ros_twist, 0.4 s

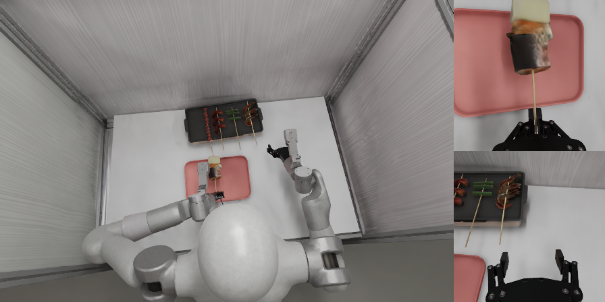R 452 -218 162, 77 13 -63, 16 -99 -1, 71. L 279 63 104, 34 -22 -92, 3 -97 24, 3. Camera 48 27 1289, 33 -2 -94, -8 -100 -1

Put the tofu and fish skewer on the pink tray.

right_twist: {linear: {x: 0.000, y: 0.000, z: 0.000}, angular: {x: 0.00, y: 0.00, z: 0.00}}
right_gripper: {position: 0.071}
left_twist: {linear: {x: -0.014, y: -0.007, z: -0.113}, angular: {x: -0.01, y: 0.02, z: -0.02}}
left_gripper: {position: 0.000}
